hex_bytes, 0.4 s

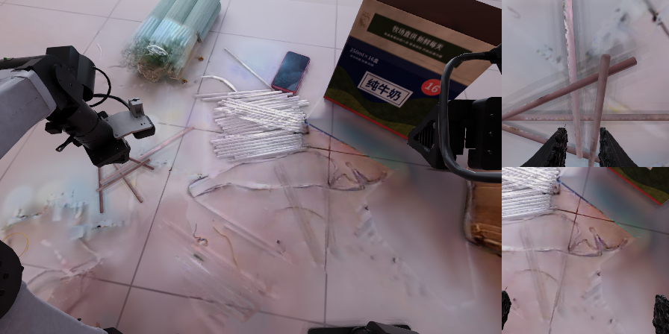R 259 258 164, -3 87 50, 100 2 2, 94. L -280 491 258, 0 100 8, 59 7 -81, 23. Camera 570, 2 90 43, 100 -2 0

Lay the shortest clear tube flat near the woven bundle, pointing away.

8008008008008008000007FC80784F7FC8067F4C02
